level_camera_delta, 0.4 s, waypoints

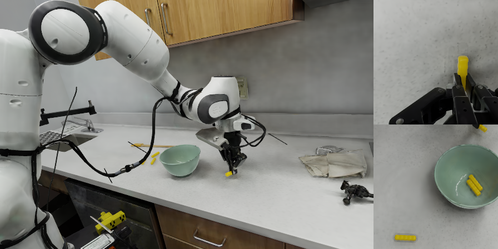R 95 438 699, -1 100 3, -49 -3 87, 10. Camera 467, -6 32 95, 99 17 0

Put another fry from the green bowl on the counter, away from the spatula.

R508512497496501497493
